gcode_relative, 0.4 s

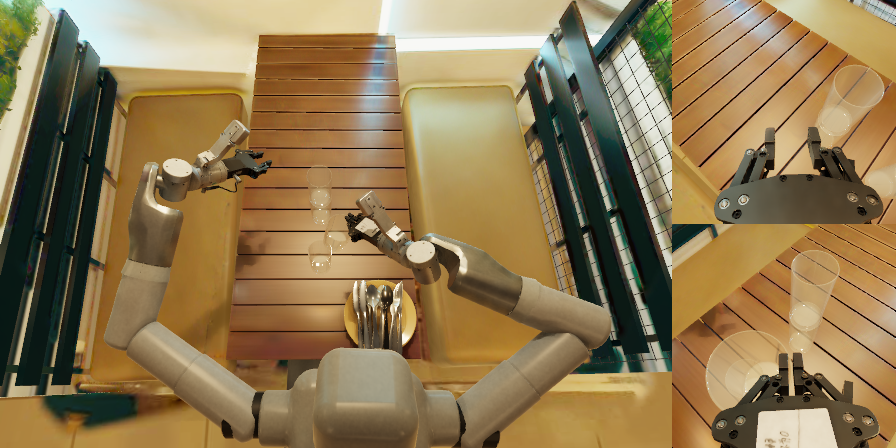R 455 22 343, 61 60 -52, 71 -70 1, 4. L 607 263 365, 60 -59 -54, -70 -71 0, 29. Camera 68 54 1231, 39 0 -92, 4 -100 1

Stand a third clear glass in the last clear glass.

T1 G91 G1 X-7.4 Y25.4 Z-9.2 A0.4 B-0.5 C-0.2 S0.0
T2 G91 G1 X0.0 Y0.0 Z0.0 A0.0 B0.0 C0.0 S30.0
